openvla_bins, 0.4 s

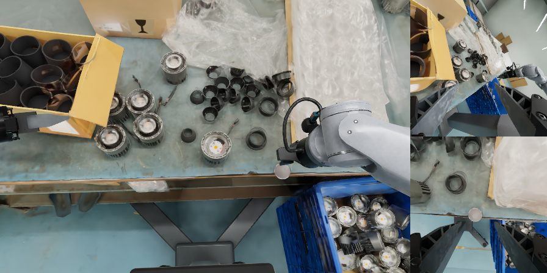R 226 59 708, -3 25 97, 100 -5 4, 61. L -297 -31 588, 81 -14 57, 58 6 -81, 69. Camera 777, 0 -36 -93

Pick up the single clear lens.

121 136 146 110 134 133 187 156 127 129 96 174 125 188
